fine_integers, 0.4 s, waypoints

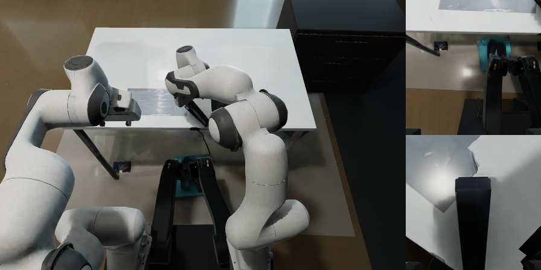R 599 -28 98, -17 -13 -98, 64 -77 0, 78. L 333 248 319, 1 -2 -100, 0 -100 2, 78. Camera -136 -48 1034, 50 -1 -86, -1 -100 1
59876,-2804,9830,28718,10452,-3149,7800,33253,24773,31920,31265,-22,133,7788

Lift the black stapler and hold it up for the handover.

62092,-887,4172,28643,10506,-3024,7800,33252,24772,31919,31265,-22,132,7788
